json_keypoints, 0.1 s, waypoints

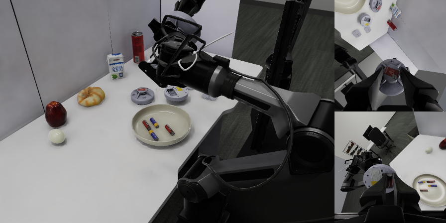R 213 64 399, 5 90 -43, 71 -33 -62, 13. L 181 119 378, 50 -85 -19, 70 27 66, 42. Camera -159 683 651, 43 -67 -60, -84 -54 -1
{"right": {"points": [207.2, -44.3, 450.0, 201.4, 69.4, 408.7, 224.4, 58.6, 388.4]}, "left": {"points": [121.3, 220.6, 400.5, 203.1, 127.4, 398.2, 159.3, 110.9, 357.0]}}

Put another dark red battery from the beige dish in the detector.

{"right": {"points": [215.5, -40.1, 457.2, 211.9, 70.5, 409.7, 226.0, 63.8, 397.2]}, "left": {"points": [120.5, 220.5, 400.5, 195.8, 125.4, 392.3, 168.2, 114.0, 366.3]}}
